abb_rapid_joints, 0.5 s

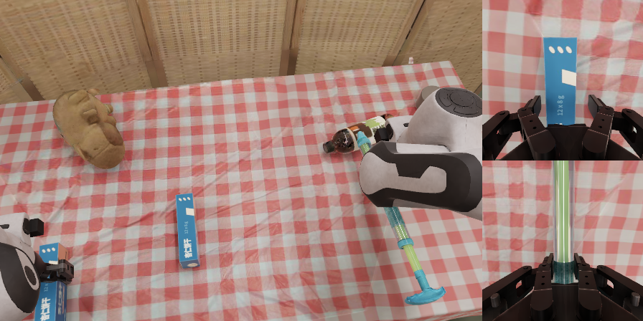R joints -22 3 10 -147 -1 150 -57, 439 -343 118, 0 0 -100, 0 -100 0, 26. L joints 7 6 13 -158 -9 165 -20, 365 394 59, 2 -1 -100, 7 -100 1, 66. Camera 131 19 891, 49 -7 -87, -13 -99 0
T_ROB_R: MoveAbsJ [-22.0,2.8,9.9,-147.0,-0.7,149.6,-56.6], vmax, fine, tool0;
T_ROB_R: g_MoveTo 25.5;
T_ROB_L: MoveAbsJ [6.9,6.1,13.2,-157.9,-8.8,164.8,-20.3], vmax, fine, tool0;
T_ROB_L: g_MoveTo 66.3;

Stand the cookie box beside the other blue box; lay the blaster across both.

T_ROB_R: g_MoveTo 0.1;
T_ROB_L: MoveAbsJ [8.2,11.8,11.1,-155.6,-12.0,167.1,-18.1], vmax, fine, tool0;
T_ROB_L: g_MoveTo 22.8;
